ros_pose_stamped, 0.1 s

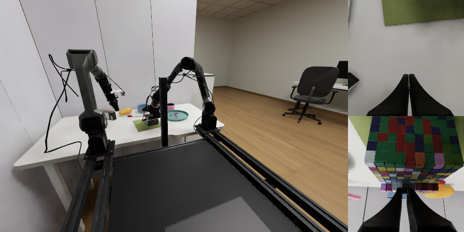R 289 -12 83, 71 8 -70, -12 99 -1, 6. L 314 219 135, -1 -26 -97, -100 -5 2, 0. Camera -613 165 442, 85 -34 -39, -37 -93 0
right_pose: {position: {x: 0.2892, y: -0.0116, z: 0.0835}, orientation: {x: -0.055, y: 0.920, z: 0.020, w: 0.388}}
right_gripper: {position: 0.0063}
left_pose: {position: {x: 0.3135, y: 0.2190, z: 0.1347}, orientation: {x: 0.721, y: -0.681, z: 0.086, w: 0.097}}
left_gripper: {position: 0.0000}

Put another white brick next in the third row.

right_pose: {position: {x: 0.2911, y: -0.0099, z: 0.0844}, orientation: {x: -0.057, y: 0.920, z: 0.019, w: 0.388}}
right_gripper: {position: 0.0027}
left_pose: {position: {x: 0.3135, y: 0.2190, z: 0.1348}, orientation: {x: 0.720, y: -0.681, z: 0.086, w: 0.097}}
